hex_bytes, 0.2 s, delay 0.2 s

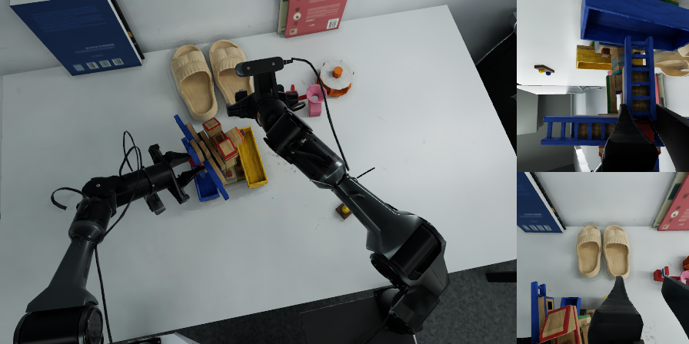R -5 669 380, -23 66 71, 97 7 24, 47. L -142 775 256, 71 50 49, -54 -6 84, 31. Camera 930, 0 96 29, 100 0 0

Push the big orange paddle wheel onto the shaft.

8379148F675C80A88A854800800800800800800D45
